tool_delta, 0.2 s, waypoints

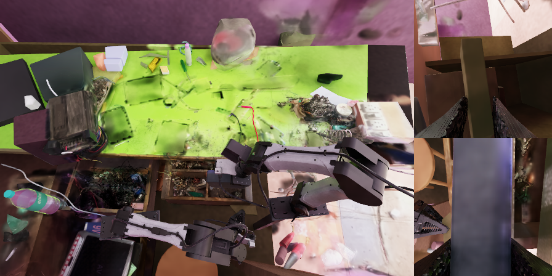R 89 821 252, -23 97 2, 8 0 100, 49. L 131 997 140, 52 31 79, -17 95 -26, 28. Camera 839, -2 89 46, 100 2 0

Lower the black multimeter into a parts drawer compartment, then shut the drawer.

R499498514501498499459 L498501500501499500472
